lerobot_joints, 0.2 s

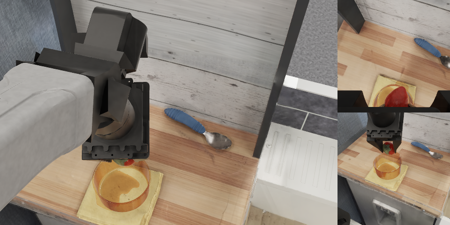R joints 5 74 46 -34 -6 -15, 268 29 87, 46 14 -88, 35 -94 3, 33. Camera -7 -147 595, 58 22 -78, 36 -93 0
{"j1.pos": 5.0, "j2.pos": 73.7, "j3.pos": 46.4, "j4.pos": -34.4, "j5.pos": -5.6, "j6.pos": -14.5, "grip.pos": 45}

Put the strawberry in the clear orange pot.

{"j1.pos": 4.9, "j2.pos": 79.2, "j3.pos": 46.3, "j4.pos": -34.3, "j5.pos": -5.2, "j6.pos": -14.2, "grip.pos": 31}
